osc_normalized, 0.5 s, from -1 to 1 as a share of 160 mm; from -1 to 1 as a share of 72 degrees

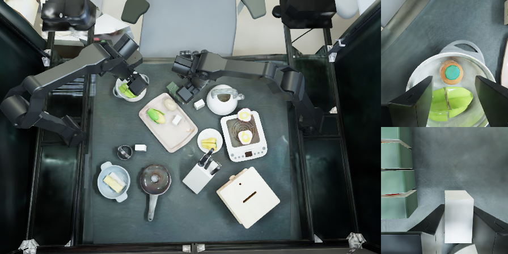R 178 -22 44, 12 12 -99, 68 -74 0, 17. L 210 214 100, 17 -20 -96, -78 -63 0, 41. Camera -189 17 1000, 21 -1 -98, -5 -100 0

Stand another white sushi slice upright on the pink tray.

[0.002, 0.004, 0.155, 0.000, 0.000, 0.000, 0.79, 0.000, 0.000, 0.000, 0.000, 0.000, 0.000, 0.03]
